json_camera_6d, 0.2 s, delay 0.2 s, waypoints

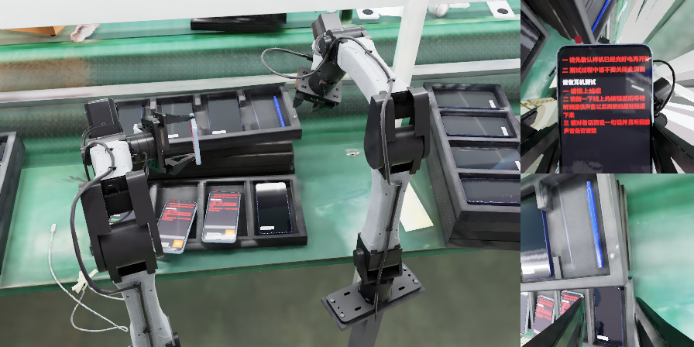R 103 -160 1256, -32 39 86, 94 24 24, 43. L -145 -74 1118, 83 -21 52, -8 -96 -27, 77. Camera 991, 0 -72 -69
{"right": {"position": [0.103, -0.160, 1.256], "rotation": [0.109, -0.891, 0.440, 0.941, 0.235, 0.242], "gripper": 0.043}, "left": {"position": [-0.145, -0.074, 1.118], "rotation": [-0.555, -0.186, 0.811, -0.077, -0.959, -0.272], "gripper": 0.077}}

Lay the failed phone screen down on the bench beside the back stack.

{"right": {"position": [0.093, -0.132, 1.184], "rotation": [0.284, -0.617, 0.734, 0.571, 0.724, 0.387], "gripper": 0.081}, "left": {"position": [-0.080, -0.093, 1.128], "rotation": [-0.547, -0.154, 0.823, -0.090, -0.967, -0.240], "gripper": 0.050}}
